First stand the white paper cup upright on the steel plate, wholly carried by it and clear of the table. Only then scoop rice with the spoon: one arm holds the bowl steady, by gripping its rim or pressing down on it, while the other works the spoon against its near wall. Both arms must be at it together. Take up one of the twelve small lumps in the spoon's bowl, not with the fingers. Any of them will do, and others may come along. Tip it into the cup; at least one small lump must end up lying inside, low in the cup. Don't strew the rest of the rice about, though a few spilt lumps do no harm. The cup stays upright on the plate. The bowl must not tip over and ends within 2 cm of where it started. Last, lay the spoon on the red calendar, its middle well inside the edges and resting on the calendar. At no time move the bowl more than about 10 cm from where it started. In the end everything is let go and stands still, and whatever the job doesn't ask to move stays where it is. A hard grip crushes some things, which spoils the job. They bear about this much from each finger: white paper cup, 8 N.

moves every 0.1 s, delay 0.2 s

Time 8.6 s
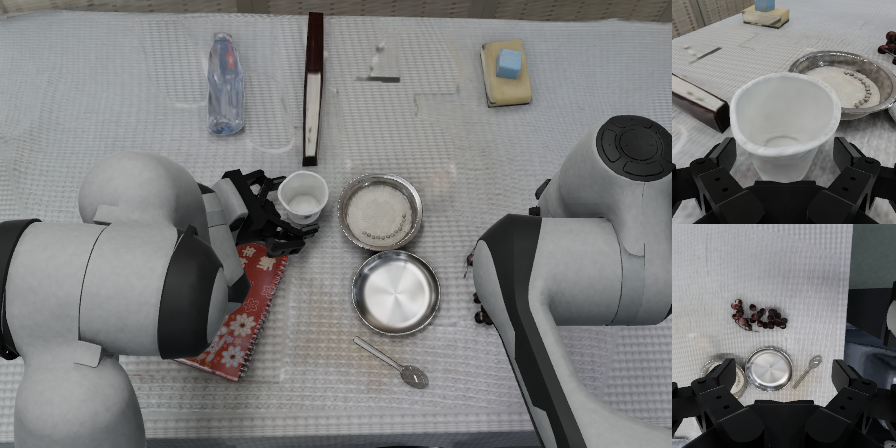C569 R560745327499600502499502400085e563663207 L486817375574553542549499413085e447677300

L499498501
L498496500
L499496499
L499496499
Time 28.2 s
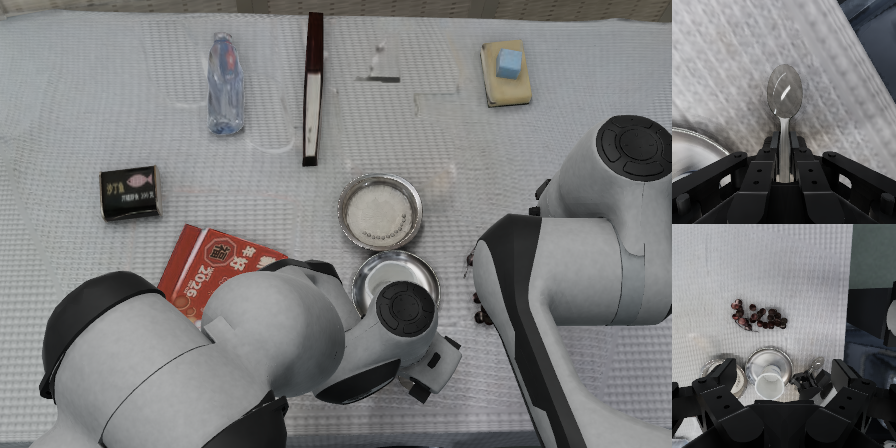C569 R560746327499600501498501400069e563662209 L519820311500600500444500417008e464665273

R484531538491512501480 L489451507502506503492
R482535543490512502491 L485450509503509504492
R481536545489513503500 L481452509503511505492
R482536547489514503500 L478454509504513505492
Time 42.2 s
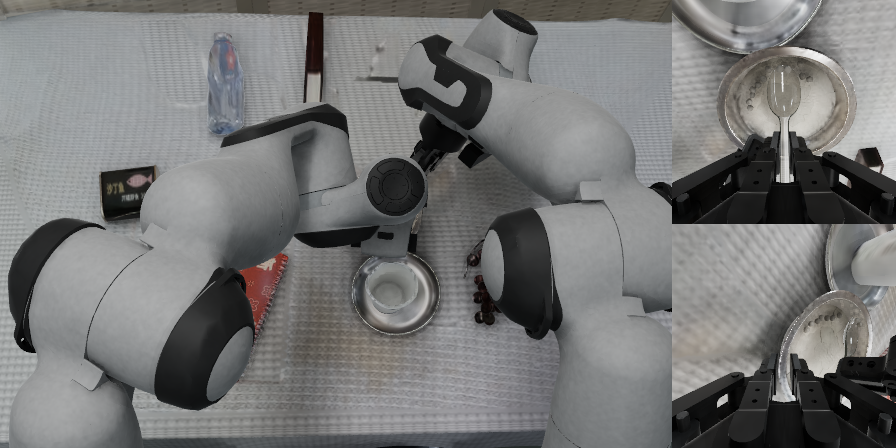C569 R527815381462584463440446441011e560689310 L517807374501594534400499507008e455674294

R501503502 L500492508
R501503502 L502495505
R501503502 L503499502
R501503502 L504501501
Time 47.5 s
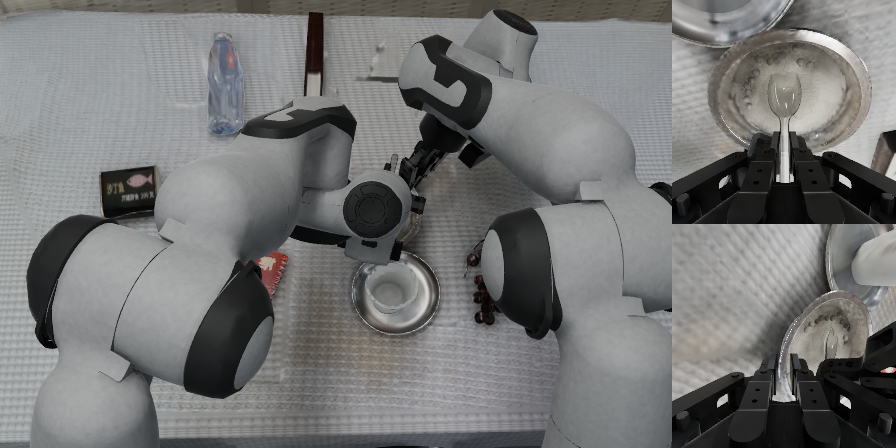C569 R527815381462584463440446441011e560689310 L518810377511589544403500524008e458677296

R501503502 L495501481
R501503502 L494501482
R501503502 L494501482
R501503502 L494501482
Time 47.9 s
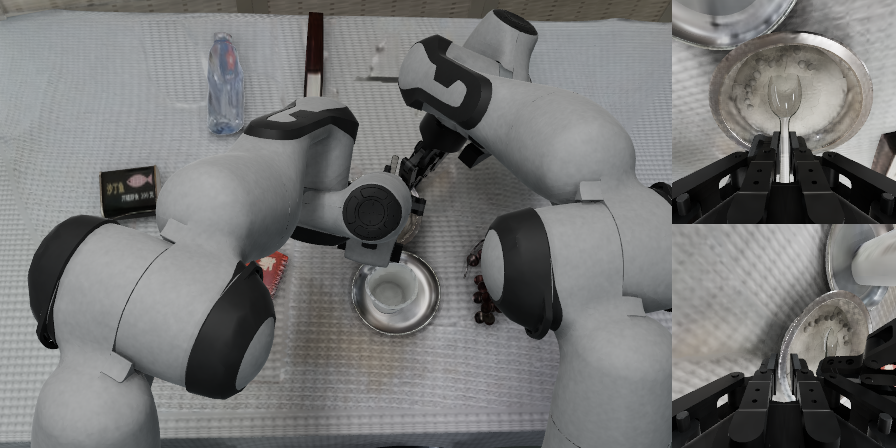C569 R527815381462584463440446441011e560689310 L519810377511589544403500524008e459677296

R501503502 L494501482
R501503502 L494501483
R501503502 L494501484
R501503502 L495501486
R501503502 L495501487
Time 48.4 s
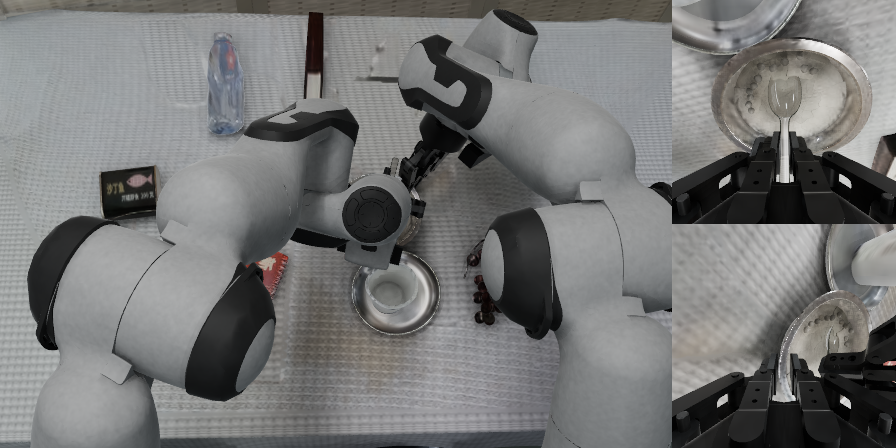C569 R527815381462584463440446441011e560689310 L519810376511589543403501524008e459677295

R501503502 L495501488
R501503502 L495501488
R501503502 L496500489
R501503502 L496500491
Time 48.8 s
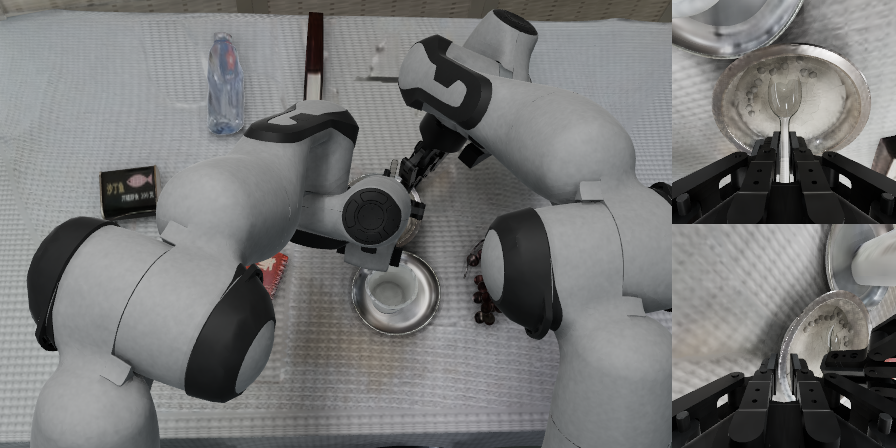C569 R527815381462584463440446441011e560689310 L518810375511590543403500524008e459676295

R501503502 L496500492
R501503502 L496500493
R501503502 L497500494
R501503502 L497500495
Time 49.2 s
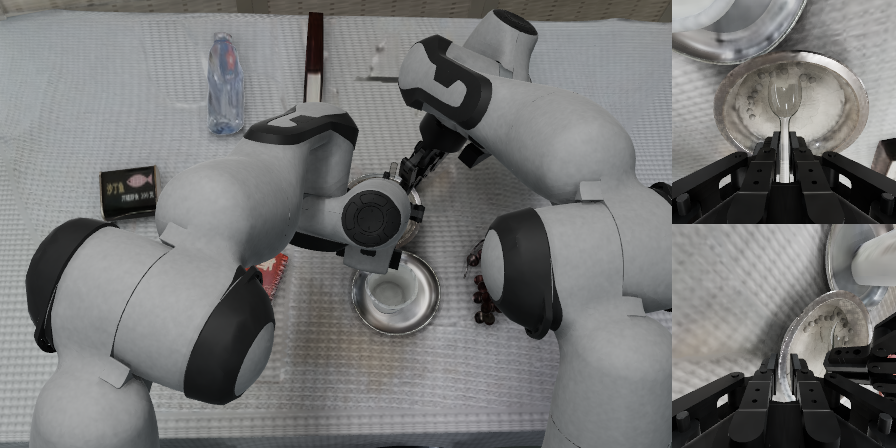C569 R527815381462584462440446441011e560689310 L518810374511590543403500524008e459676295

R501503502 L497500495
R501503502 L497500495
R501503502 L498501496498499501493
R501503502 L498501497497499501493
R501503502 L499503498495499502493
R501503502 L499503499493500503493
R501503502 L500504500492501503493
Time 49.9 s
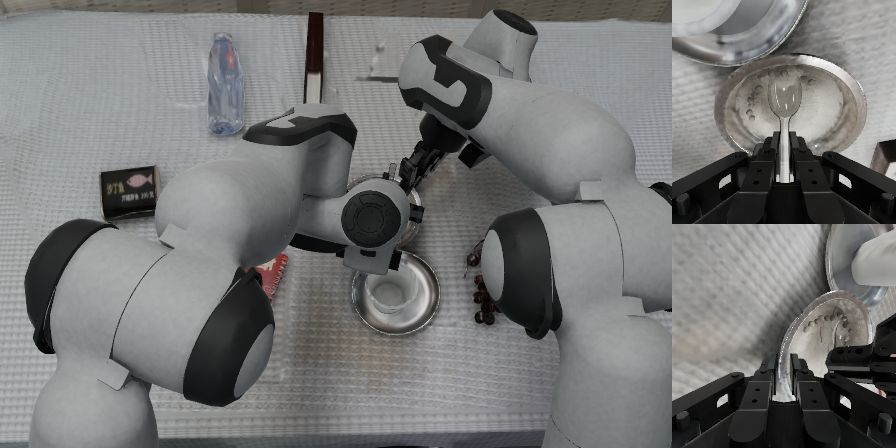C569 R527815381462584462440446441011e560689310 L518810374510590542403500523008e458676294

R501503502 L500505500492501502493
R501503502 L500505501492501502493
R501503502 L501506503492500502493
R501503502 L501507503491501502493
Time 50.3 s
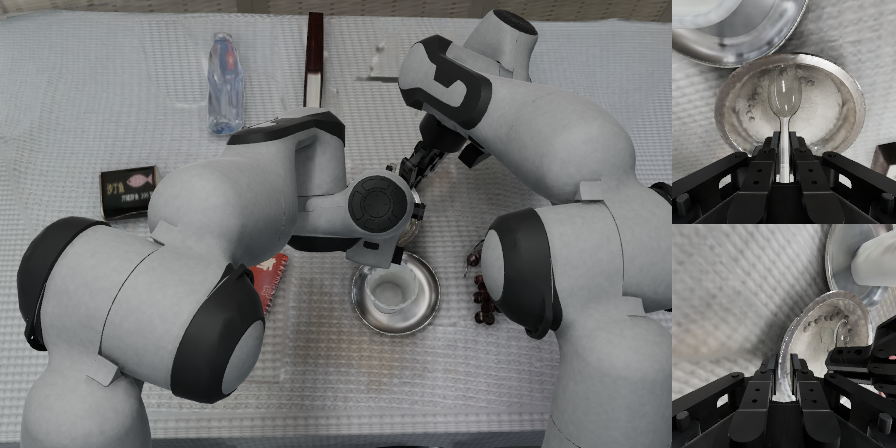C569 R527815381462584462440446441011e560689310 L518810373508593537403499523008e456676295

R501503503 L502508504491501502493
R501503503 L503509505492501501493
R501503503 L503509505492501501493
R501503503 L503509505492501501493
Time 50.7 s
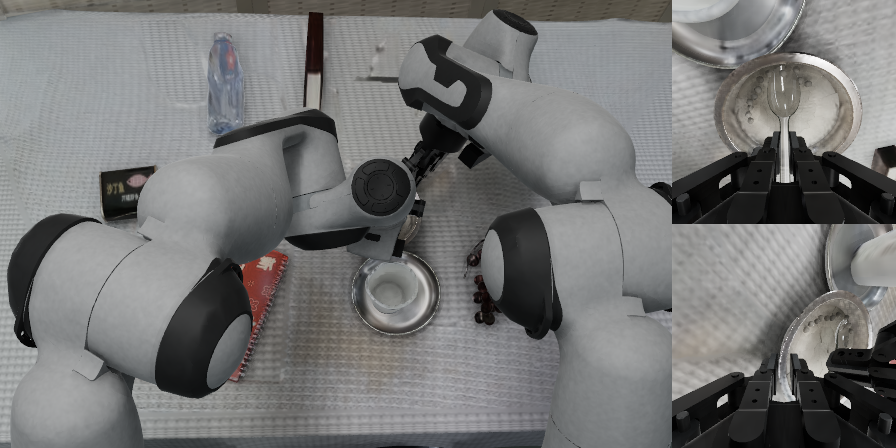C569 R527815381462584462440446441011e560689310 L517810373507595532403499523008e454676296

R501503503 L503508505492501501493
R501503503 L503507505493500501493
R501503503 L503505505493500501493
R501503503 L503503505494500501493
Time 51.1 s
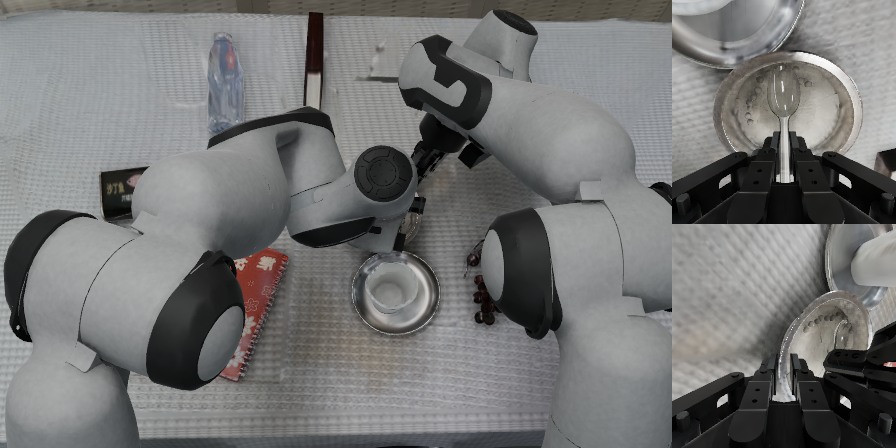C569 R527815381462584462440446441011e560689310 L517811374506596527403499523008e452677298

R501503503 L503501506494501501493
R501503503 L503500506495501500493
R501503503 L503499506495501500493
R501503503 L503499506496501500493
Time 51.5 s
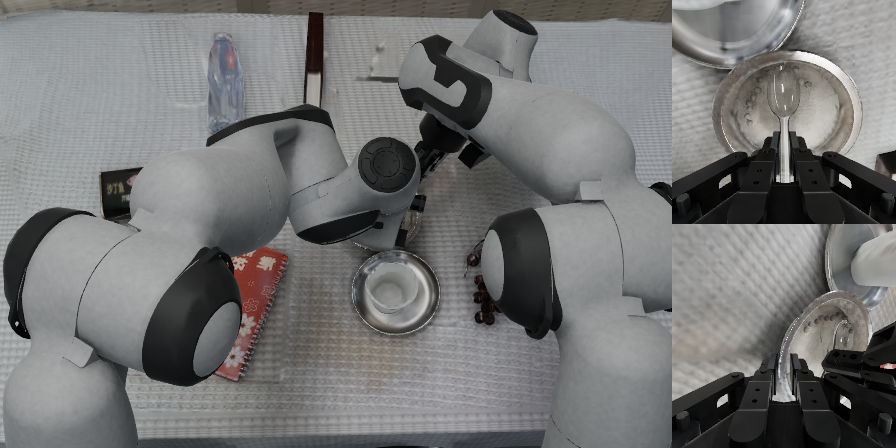C569 R527815381462584462440446441011e560689310 L517811374504597524403499522008e452677298

R501503503 L503500506496501500493
R501503503 L503500506497501500493
R501503503 L503500506497501500493
R501503503 L503500506497500499493
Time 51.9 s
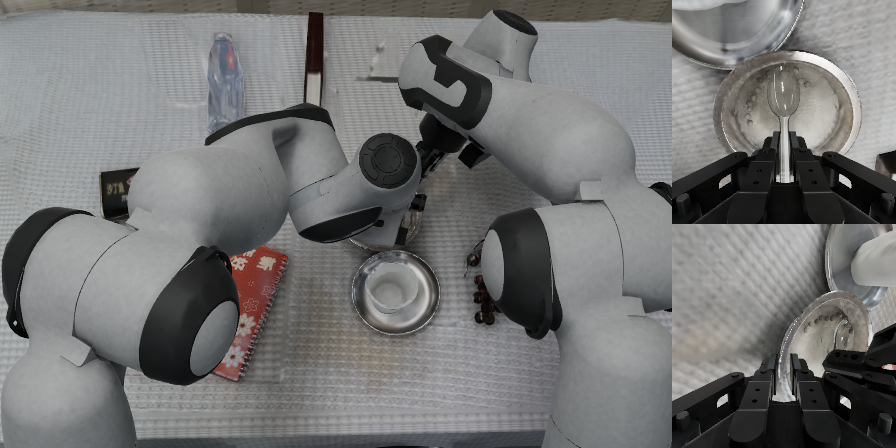C569 R527815381462584462440446441011e560689310 L517811374504597523403499523008e451677299

R501503503 L503500506497500499493
R501503503 L503500506
R501503503 L503500506
R501503503 L503500506
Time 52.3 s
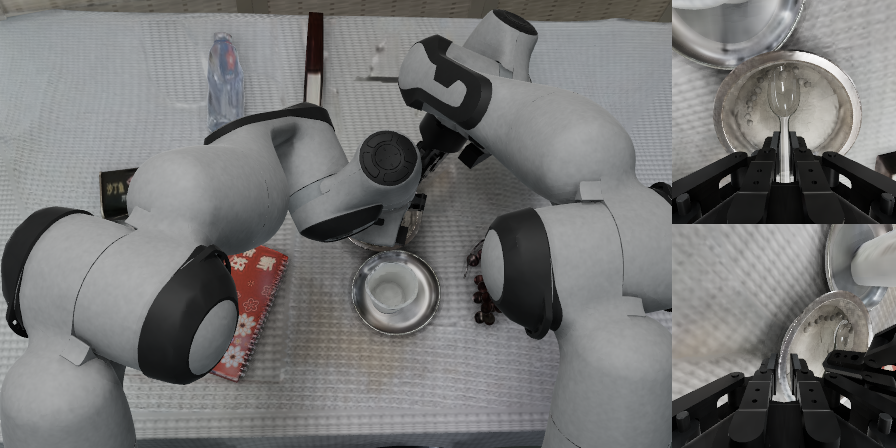C569 R527815381462584462440446441011e560689310 L517811374504597522403499522008e451677299

R501503503 L503500506
R501503503 L503499505
R501503503 L503499505
R501503503 L503499504
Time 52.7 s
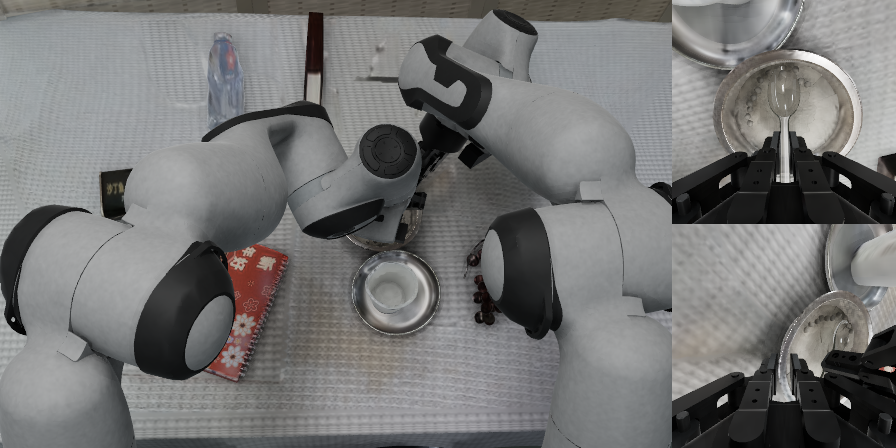C569 R527815381462584462440446441011e560689310 L517811374504598520403499523008e450678300

R501503503 L502499503
R501503503 L501500502
R501503503
R501503503
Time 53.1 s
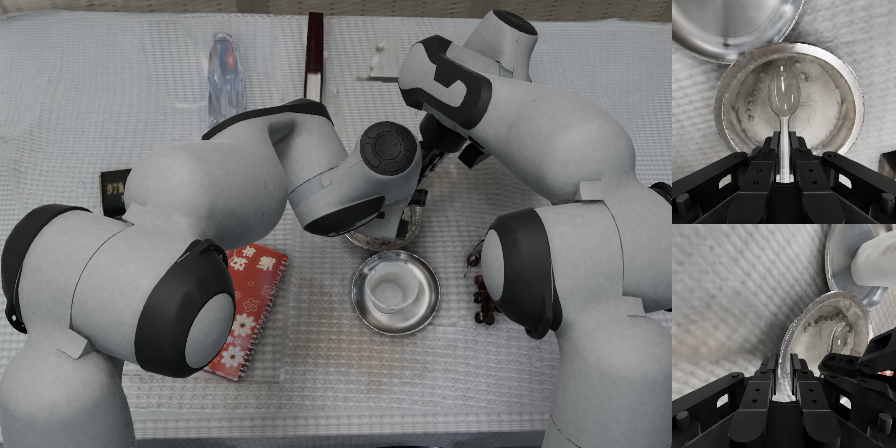C569 R527815381462584462440446441011e560689310 L518811375505598520403500523008e450679300

R501503503
R501503503
R501503503 L500499500499501500493
R501503503 L500499500498501501493
R501503503 L500498500497500501493
R501503503 L499498500496500501493
R501503503 L498497500496500502493
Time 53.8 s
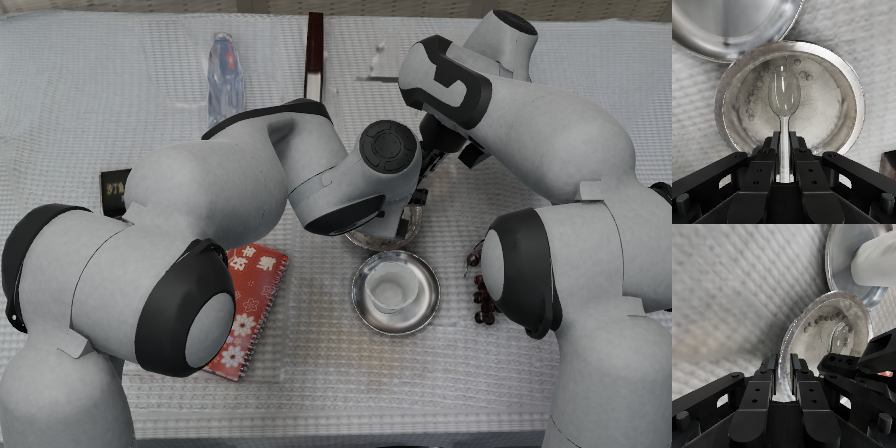C569 R527815381462584462440446441011e560689310 L518811375505598520403500523008e450679300

R501503503 L497496500495500502493
R501503503 L496494499495499502493
R501503503 L495492499495499502493
R501503503 L494491498496500502493
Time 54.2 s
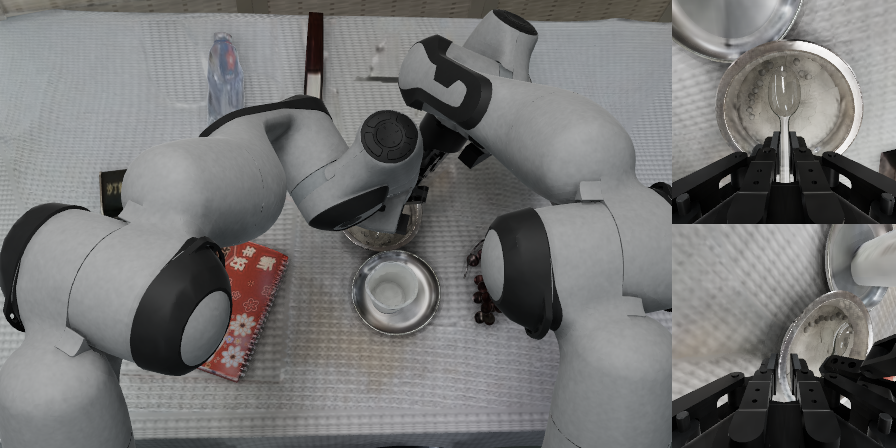C569 R527815381462584462440446441011e560689310 L518810376504599516403500524008e449679301

R501503503 L493489497496500502493
R501503503 L491488496496500502493
R501503503 L489487495496499502493
R501503503 L487485494496499503493
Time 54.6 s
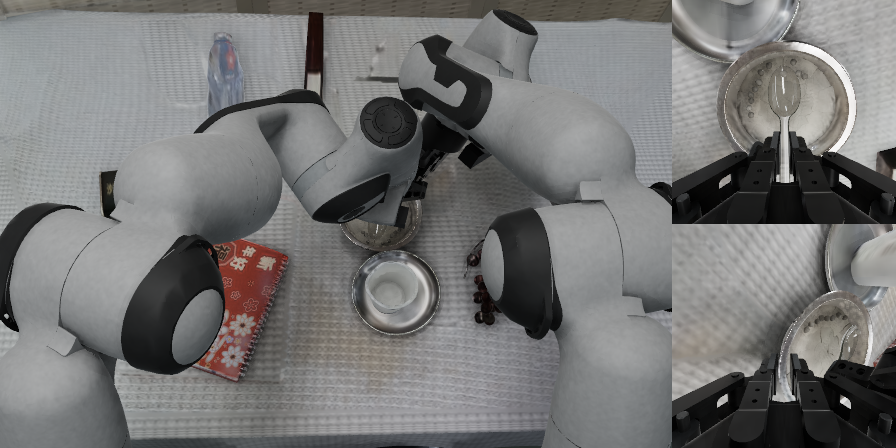C569 R527815381462584462440446441011e560689310 L517808376504599512403501524008e448679301

R501503503 L487485493496500503493
R501503503 L487484492496500504493
R501503503 L488485493497500504493
R501503503 L488486493498500504493
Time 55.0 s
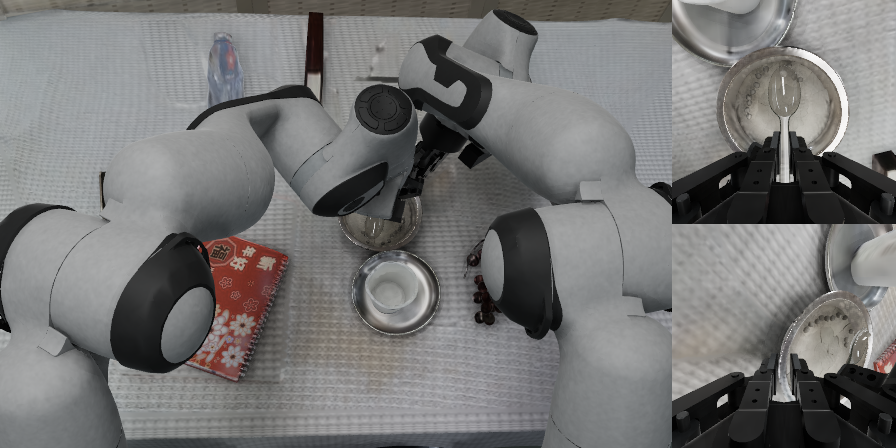C569 R527815381462584462440446441011e560689310 L516806375504600508403502523008e446678301

R501503503 L490488494499500503493
R501502503 L491489494
R501503503 L491490494
R501503503 L491491494500499503493
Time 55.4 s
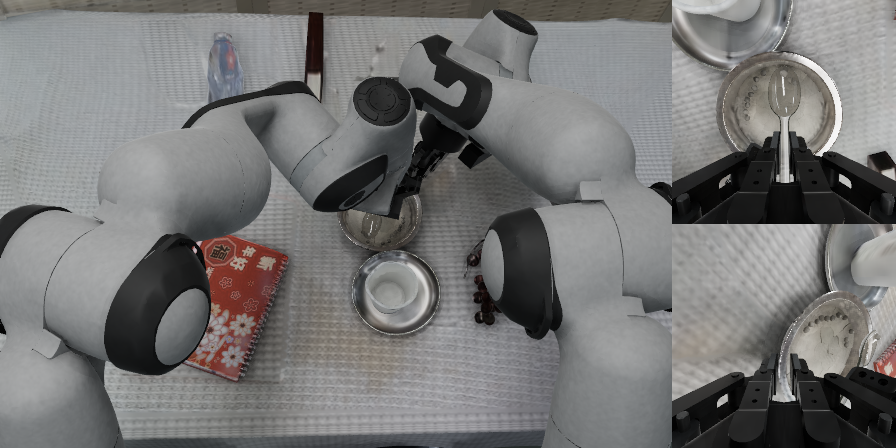C569 R527815381462584462440446441011e560689310 L515805375504600506403502524008e445678300

R501502503 L491491494500499503493
R501503503 L491491494500499503493
R501503503 L492492494
R501503503 L494494495
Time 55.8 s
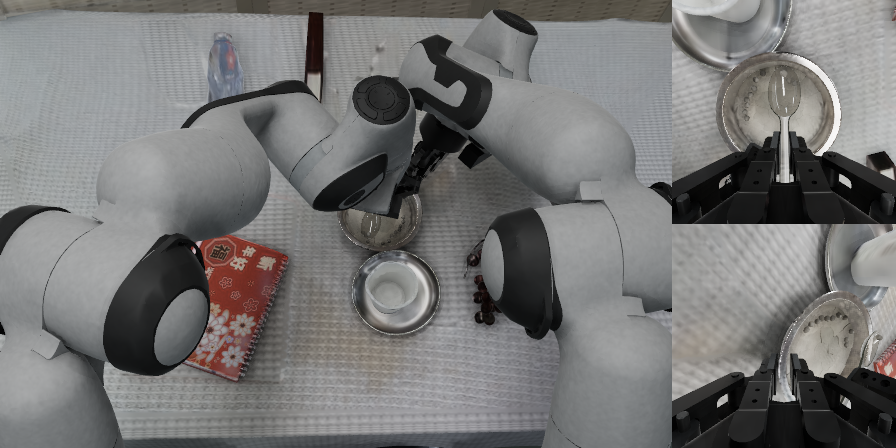C569 R527815381462584462440446441011e560689310 L515804375503600505403502524008e445677300

R501503503 L495497495
R501503503 L497500496
R501502503 L499502498
R501502503 L501502500
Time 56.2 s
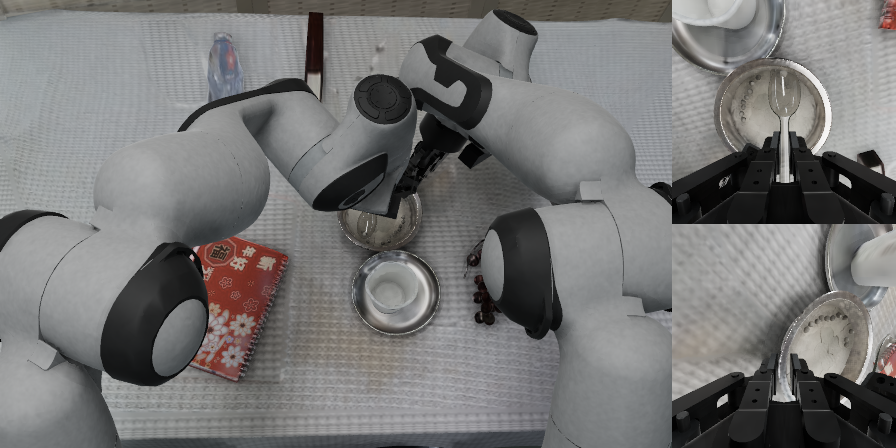C569 R527815381462584462440446441011e560689310 L513802374501600506403500523008e445675298

R501503503 L502502501
R501503503 L503501502
R501503503 L503501502
R501503503 L503501502
R501503503 L503501502
R501502503 L503501502
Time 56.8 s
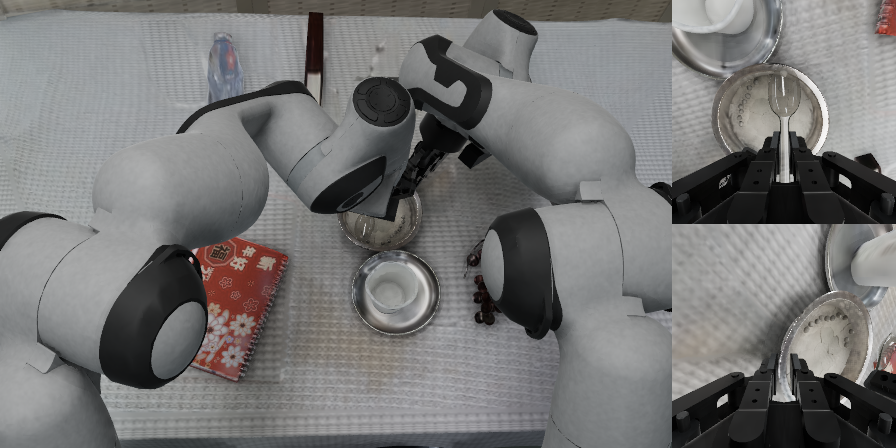C569 R527815381462584462440446441011e560689310 L512802373500600505403499523008e445675297

R501502503 L503501502
R501503503 L502502502
R501502503 L502502501
R501502503 L501502501
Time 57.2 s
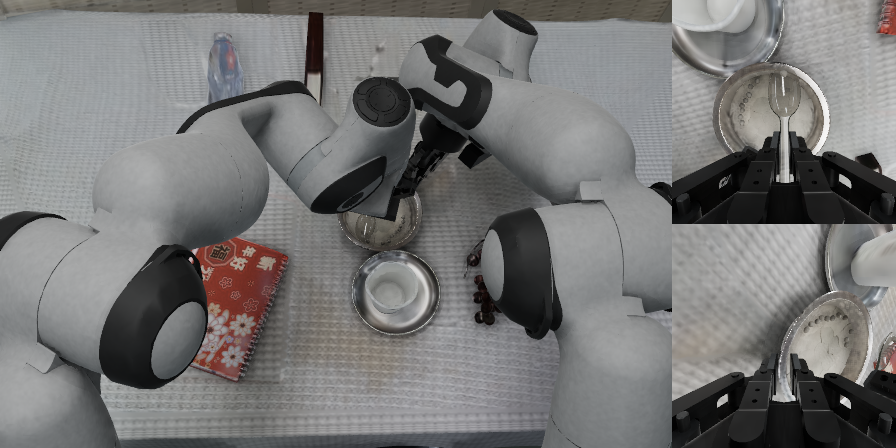C569 R527815381462584462440446441011e560689310 L513802373501600506403500523008e445675297

R501503503 L501502501
R501503503 L501502501
R501502503 L501502501
R501502503500500500522 L501500499
R501502503500500500522 L501497497
R501502503500500500522 L500491491
R500500503500500500513 L500485485
R498494504 L500480479501498500493
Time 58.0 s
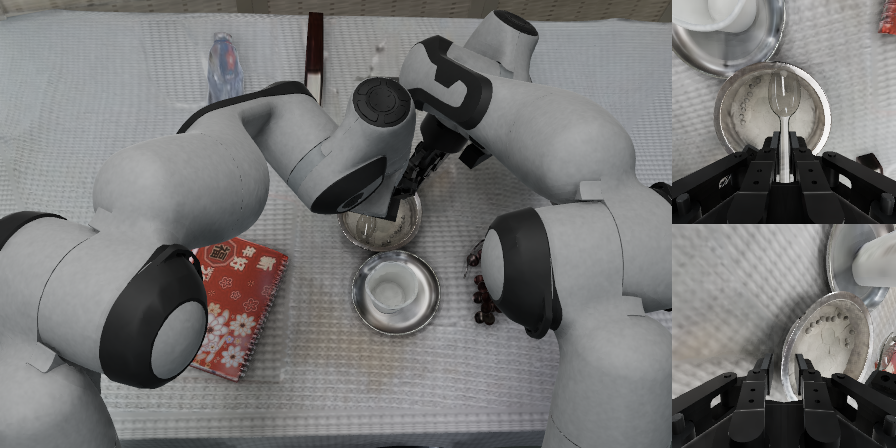C569 R527816381462584462439446441026e560689310 L513802373501600506403500523008e445675297

R498488505 L498475474501496501493
R502480507 L499473470502492502493
R506474507 L501473467503489503493
R514469509 L502478467505489504493
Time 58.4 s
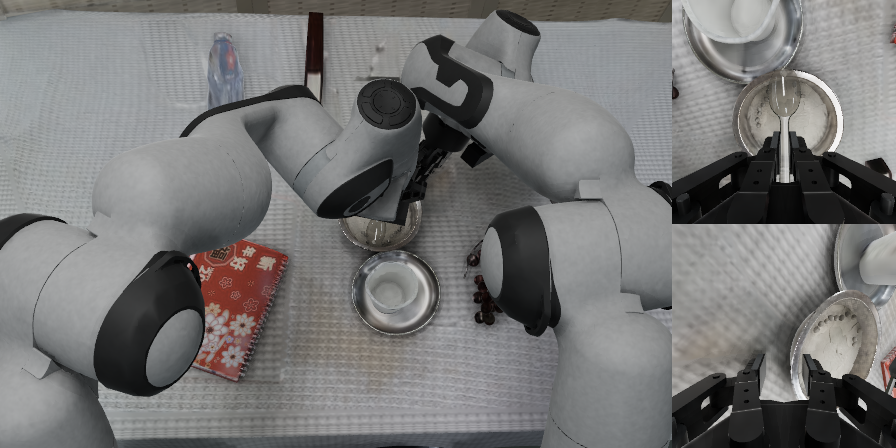C569 R528816383462585464439447441033e560690311 L517799368504600504402503519008e446673294

R521464511 L504484468506489505493
R531463514 L502488472510492506493
R538464515 L498489478515494506493
R531472509 L492491487514497506493
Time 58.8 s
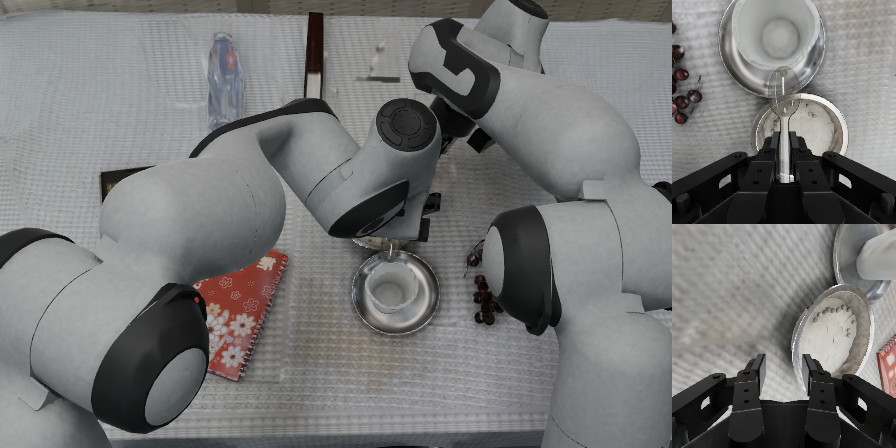C569 R532810389461585464439447441033e562690311 L522794360502600507400501508008e448668288

R531476509 L488489491518499506493
R531479510498498499500 L485487494522500507493
R527482509498497499500 L486485493526500506493
R523485508498497500500 L487484489527500505493
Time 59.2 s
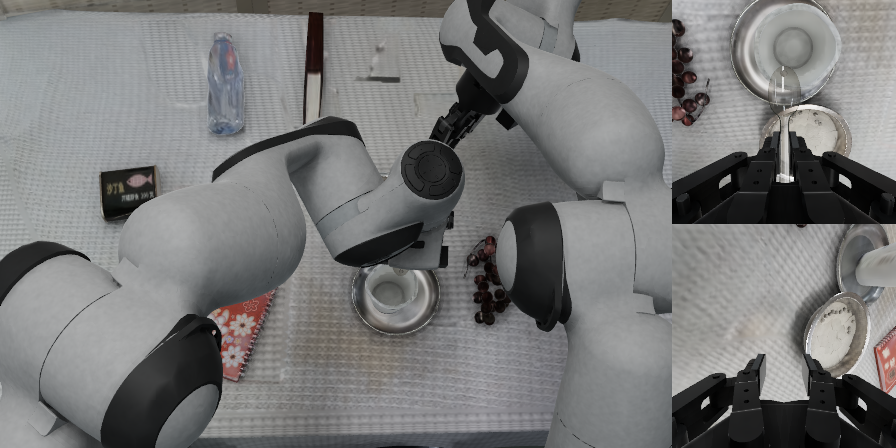C569 R540804393461585465438447442033e565691311 L523794357498598519400497505008e451666283

R515490504498497500500 L488483486527500505493
R509494500 L488483485526500504493
R505496497 L488483485526501504493
R503496495 L488482487527501504493
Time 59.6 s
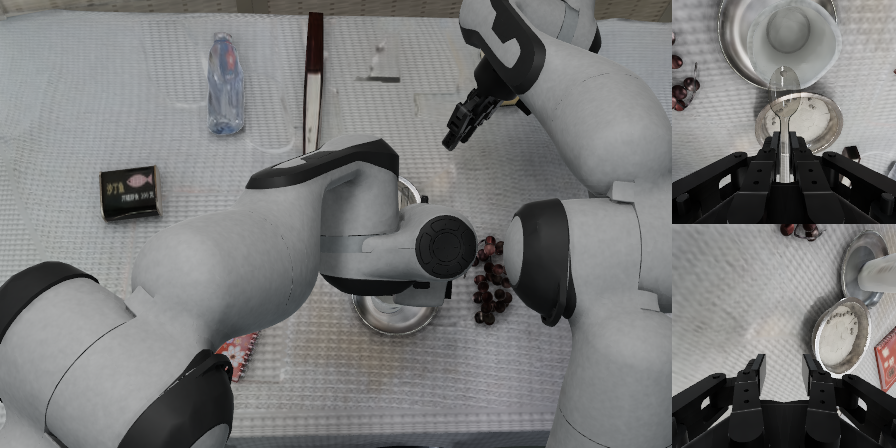C569 R546801397461585465439447441033e566692312 L523792355494591542400492502008e454664277

R503495495 L488482489527500504493
R502494496 L489481490526500504493
R501495498 L490481493522500503493
R500497499 L491482496518501503493
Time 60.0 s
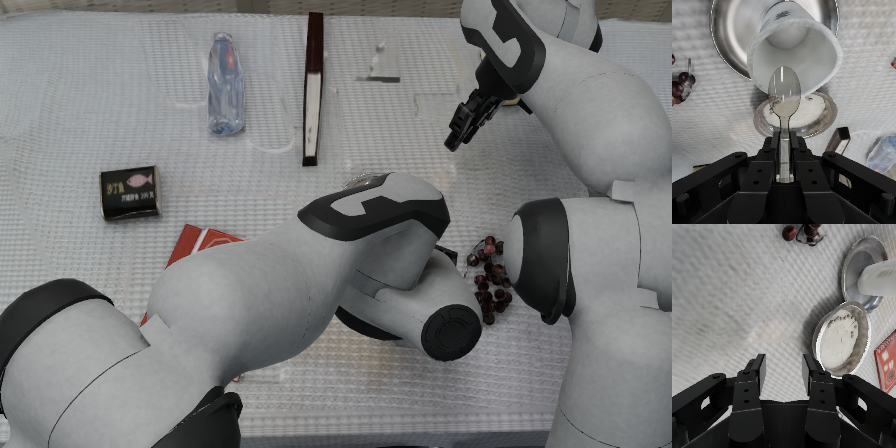C569 R547800396462585462439447441033e567693312 L523791350491577563401489499008e456662272

R500498499 L491483499513501502493
L491484502509501502493
L491484504507501501493
L491484504507502501493
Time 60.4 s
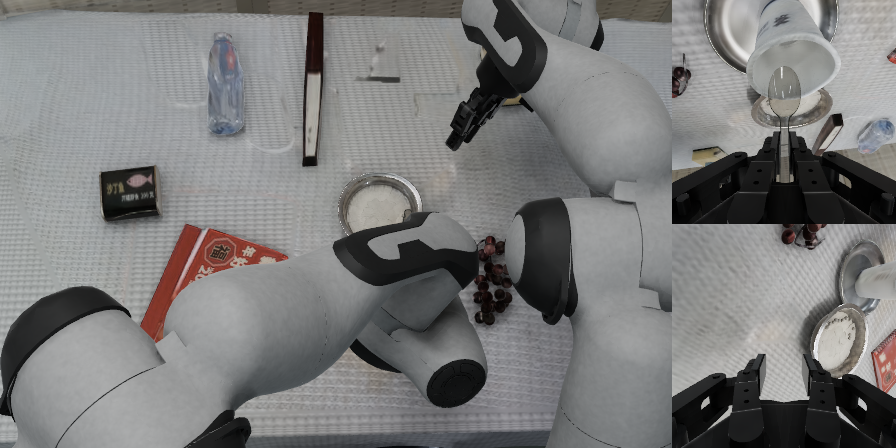C569 R547800396462585462440447441033e567693312 L523791348489570570401487498008e458662270

L491485504506502501493
L491485503506501501493
L491486503503501501493
L493488504499501500493
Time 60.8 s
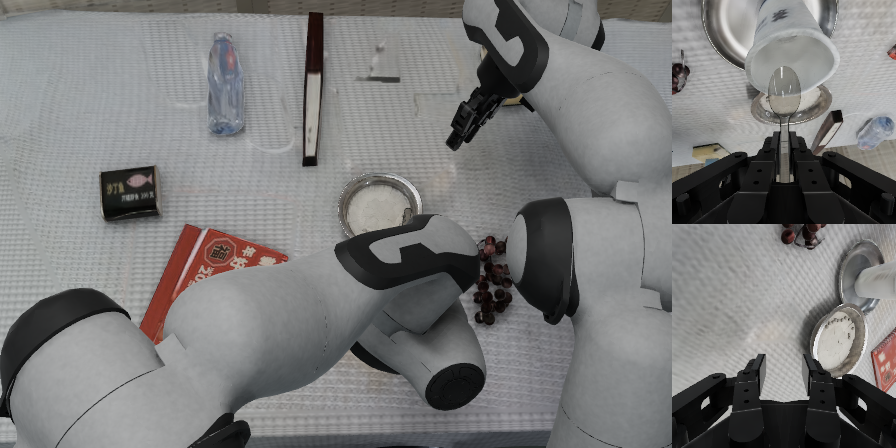C569 R547800396462584462440446441033e567693312 L522790348490569572401487498008e457661269

L496491506492501499493
L498494508486502499493
L498496511480501498493
L500496515477501497493
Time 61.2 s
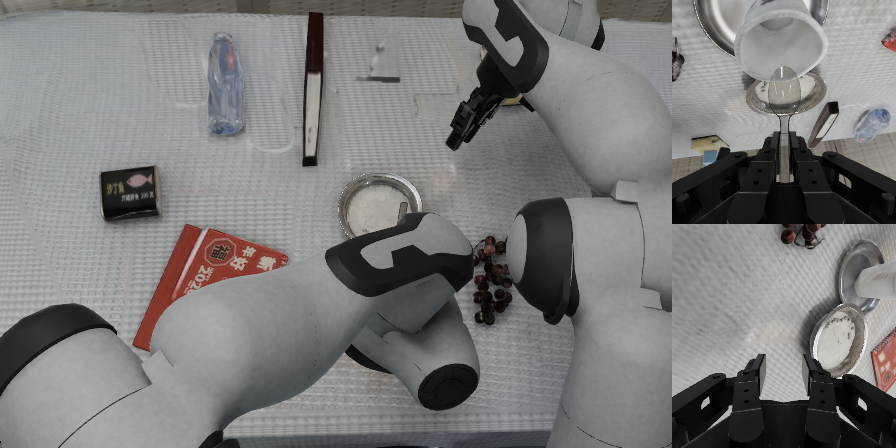C569 R547800396462584462440446441033e567693312 L521786349490569572401488499008e456660266

L503497517475502496493
L506498517475502496493
L507500513482502496493
L508503511484502496493
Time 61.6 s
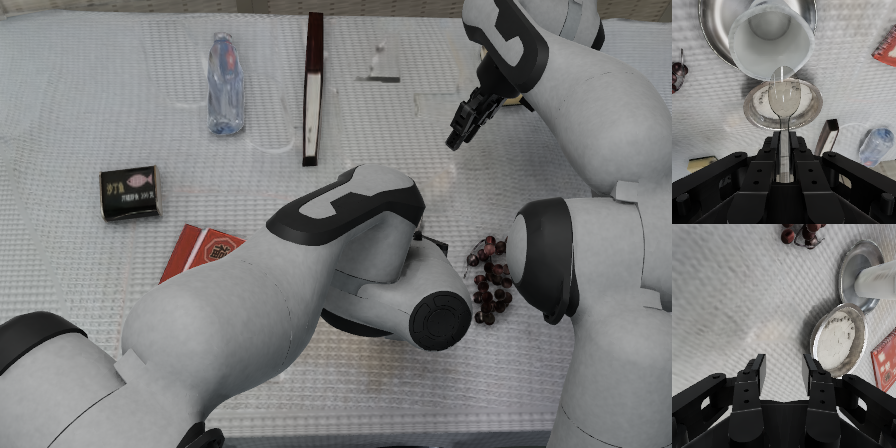C569 R547800396462584462440446441033e567693312 L519785352492583555401490501008e453659265

L510506508483502495493
L511507507483502496493
L511508510482503495493
L511509512481502495493
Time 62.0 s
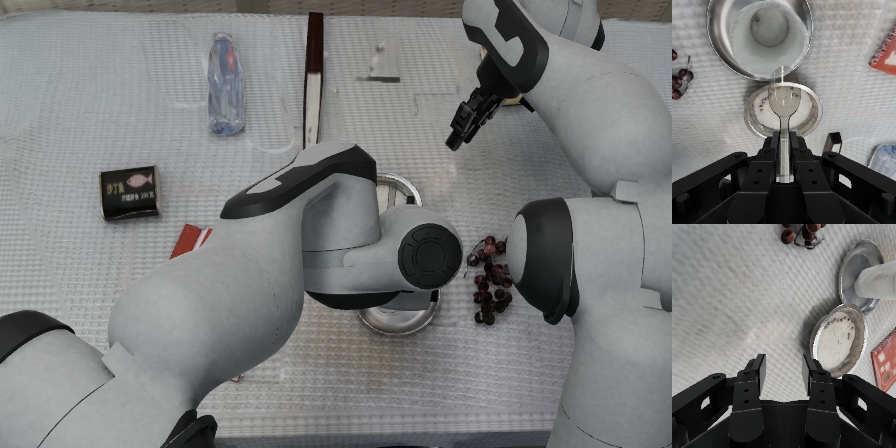C569 R547800396462584462440446441033e567693312 L518783354495592540400493503008e451659267

L512511511482502495493
L512512510485502496493
L514512508489502496493
L514511505492501497493
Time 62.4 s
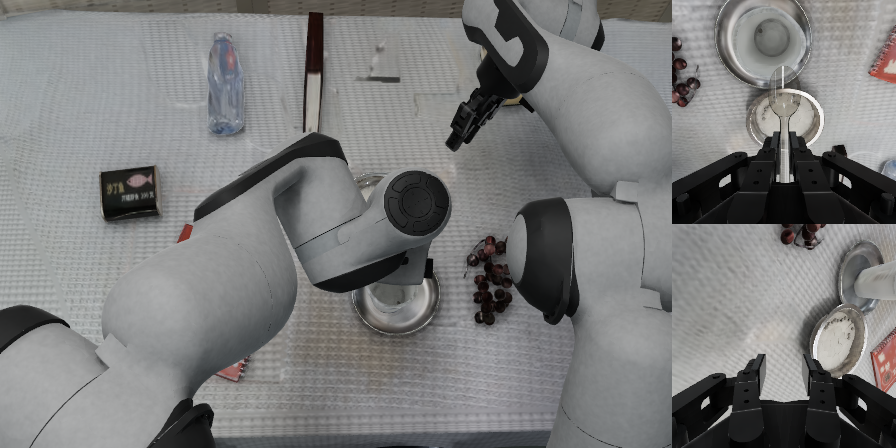C569 R547800396462584462440446441033e567693312 L517783356498596529400496504008e451659268

L514510504494501497493
L513508503494501497493
L512507503495501497493
L510507504496501498493
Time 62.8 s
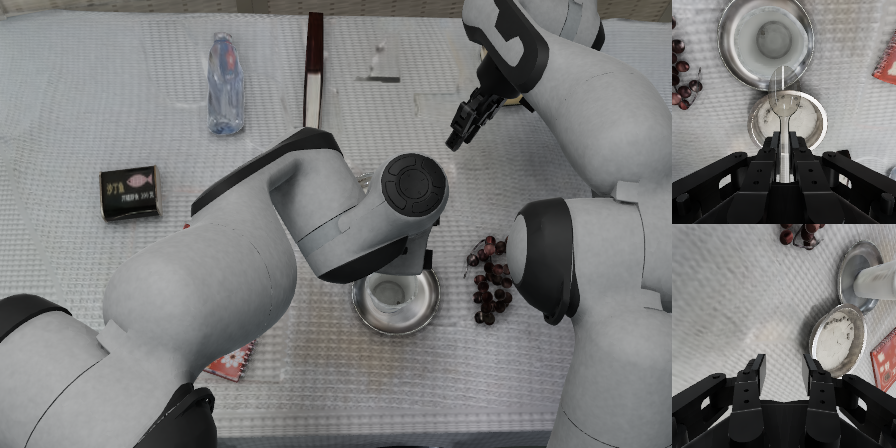C569 R547799396462584462440446441033e567693312 L518784356499597525400498505008e451660271

L506506504497501499493
L503505503
L501502501
hold
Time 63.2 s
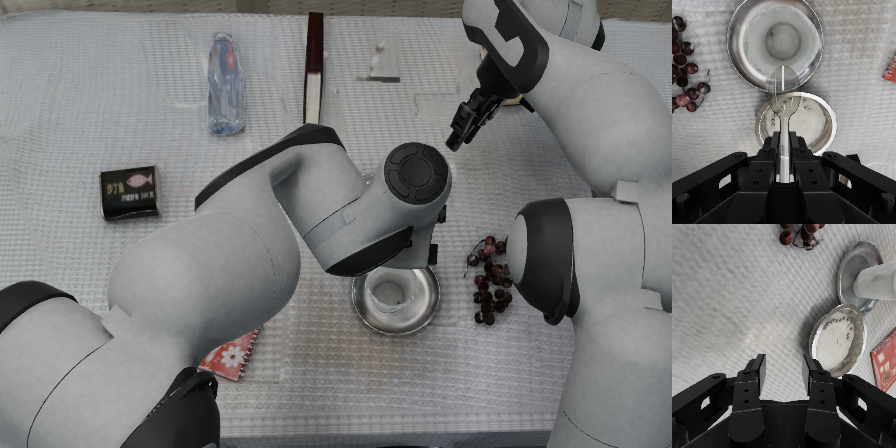C569 R547799396462584462440446441033e567693312 L520786357501598521400500506008e451662274

L499497498
L499497498
L498497498
L497497499
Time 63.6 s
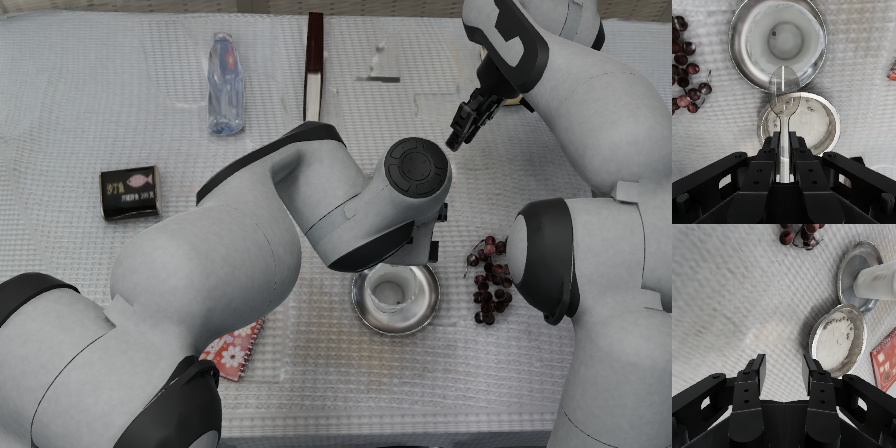C569 R547799396462584462440446441033e567693312 L521787358502598520400500506008e451662275

L497497499
L497497499
L497497499
L497497499
L497497499
L497498499
L498500498
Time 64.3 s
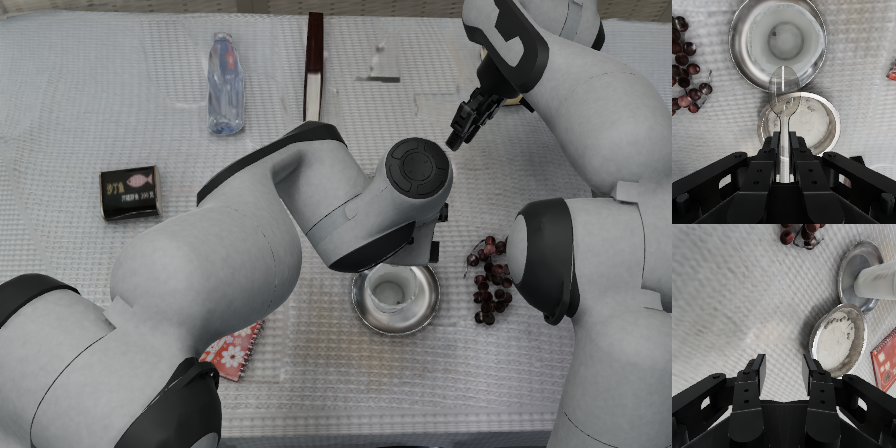C569 R547800396462584462440446441033e567693312 L521786358501598520400500506008e451662275

L498501498
L499502498
L499502499
hold
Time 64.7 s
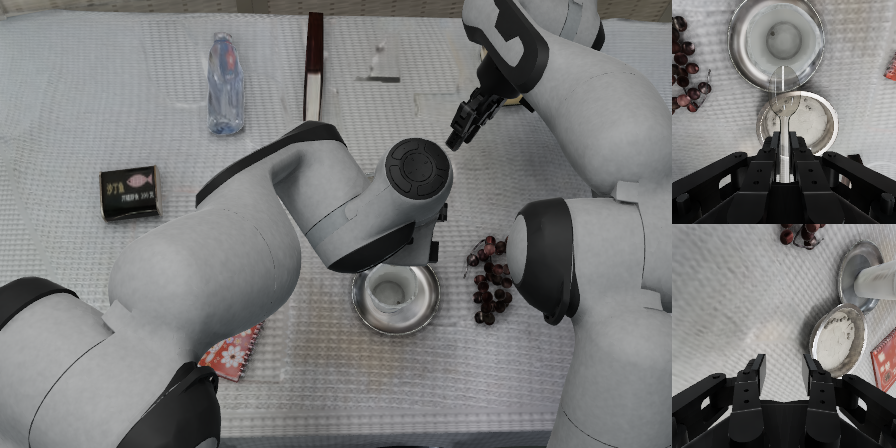C569 R547800396462584462440446441033e567693312 L521786358501598521400499507008e451662274

hold
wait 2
L494502499499499499493
L487504497498498499493
L474508494495498500493
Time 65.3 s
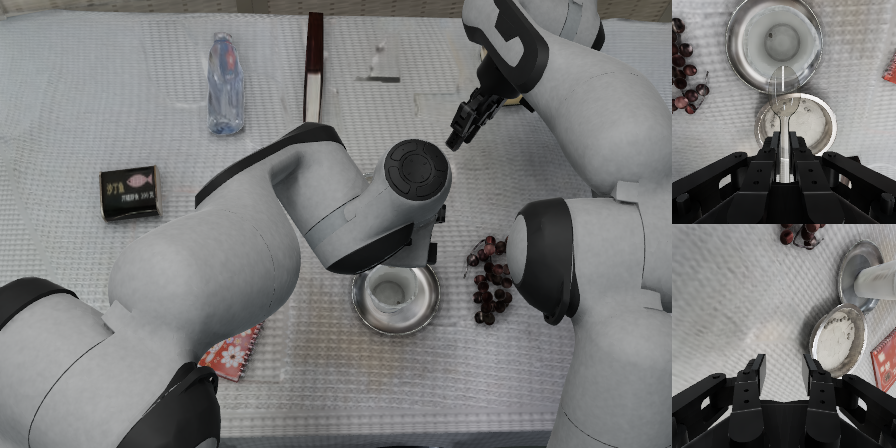C569 R547800396462584462440446441033e567693312 L520786357501598520400499506008e451662274

L462511492494498500493
L458512492493499500493
L455513492493499500493
L455513491493498500493
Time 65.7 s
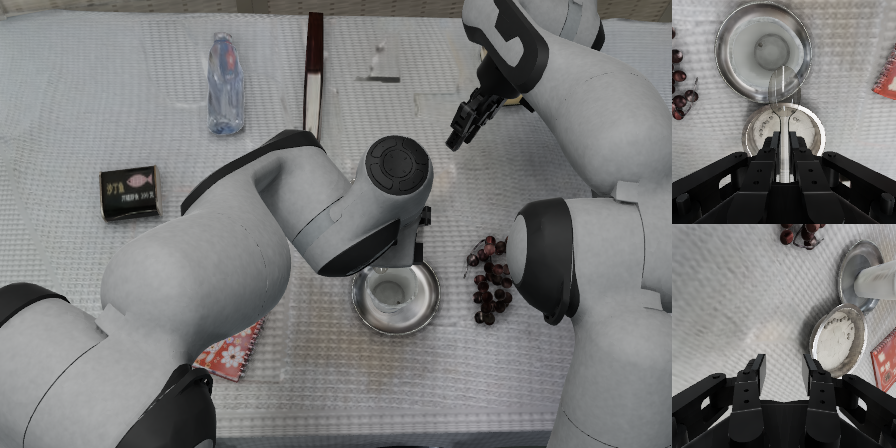C569 R547800396462584462440446441033e567693312 L514789355500599515400500503008e450661273

L455513490493498500493
L467509492495499500493
L467509491495499500493
L465509491494499500493
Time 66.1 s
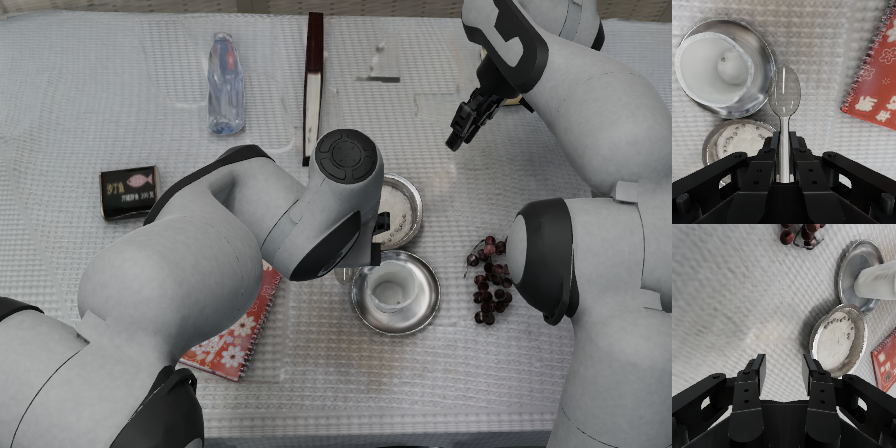C569 R547800396462584462440446441033e567693312 L500793353500600507400500499008e447660271

L460511489493499500493
L467509492494500501493
L465510491494500501493
L464510490493499500493
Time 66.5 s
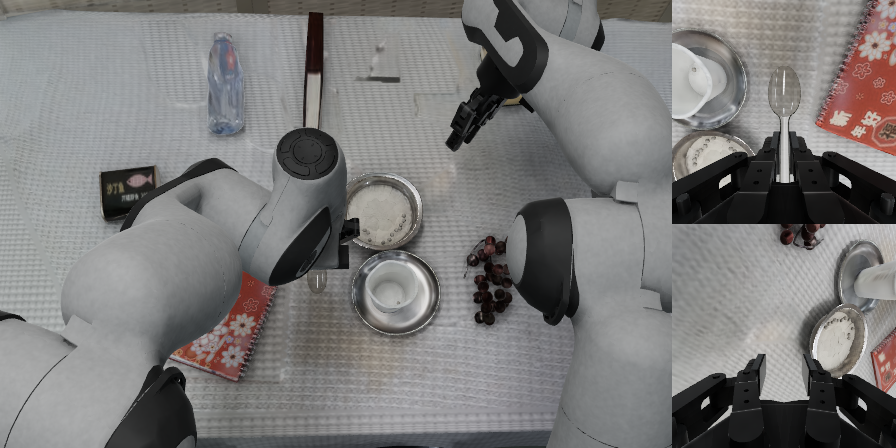C569 R547800396462584462440447441033e567693312 L489796350500600502400501496008e446659270

L460511488492499500493
L468508491493499500493
L466509491493499500493
L465509490492499500493
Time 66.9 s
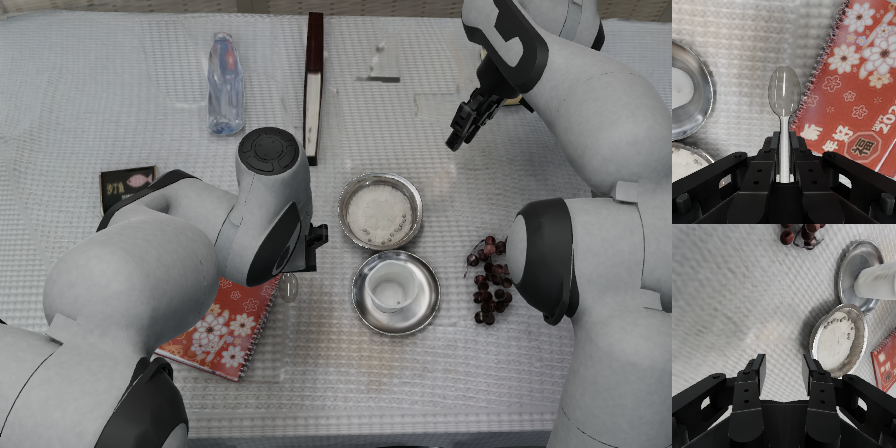C569 R547800396462584462440447441033e567693312 L478800347501600495400500494008e444659270

L460511489491499500493
L469509491493500500493
L468512492493500499493
L468515491492499499493
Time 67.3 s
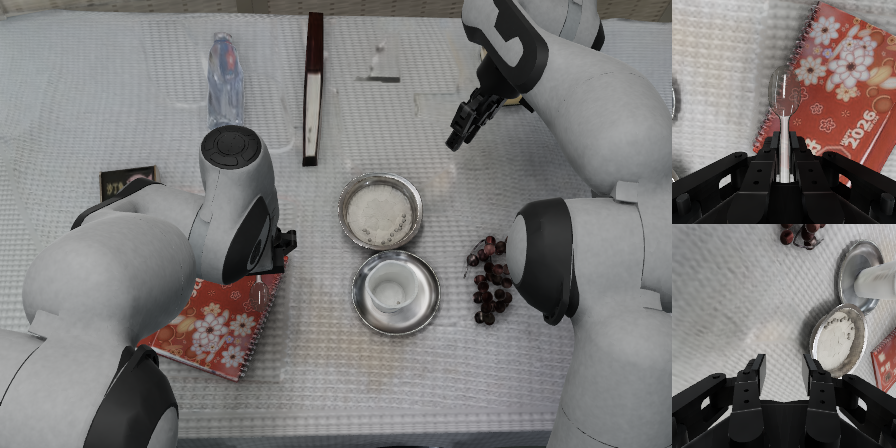C569 R547800396462584462440447441033e567693312 L467803344500599489400499491008e442659270

L471516491492499498493
L476523493493500498493
L483530496494500498493
L492533498495501498493
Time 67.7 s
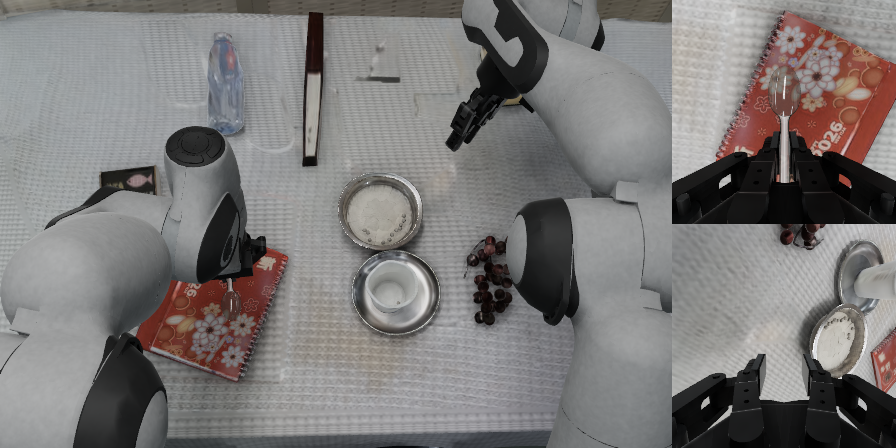C569 R547800396462584462440447441033e567693312 L457805341500599484401498488008e439659271

L499535501496502498493
L502530504498503499493
L502525505498504499493
L501518507499504500493
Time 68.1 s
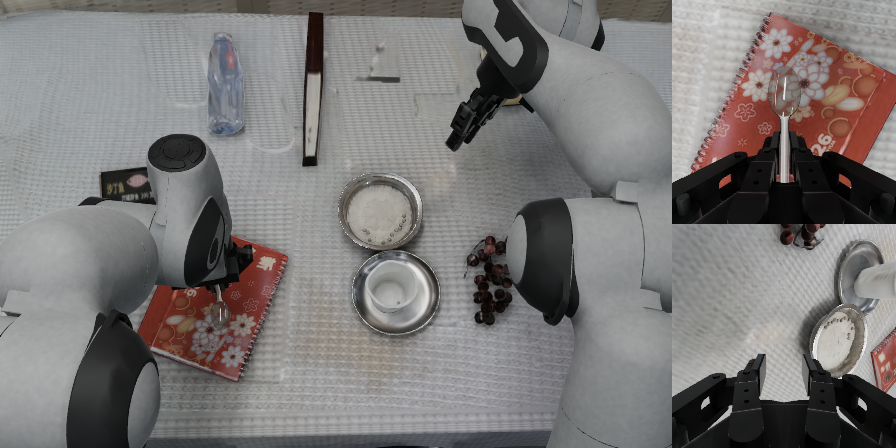C569 R547800396462584462440447441033e567693312 L453811339503598480401500486008e437661275

L501513508499503500493
L501510509500503500523
L501508509499503500523
L501508509499503500523
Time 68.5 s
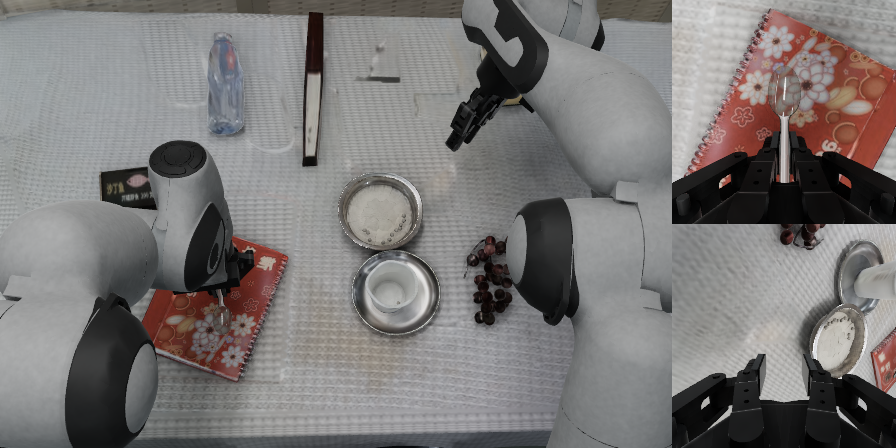C569 R547800396462584462440447441033e567693312 L454814338503598479401500486008e437662278

L501508508499503500513
L501503507
L501498505
L500484502
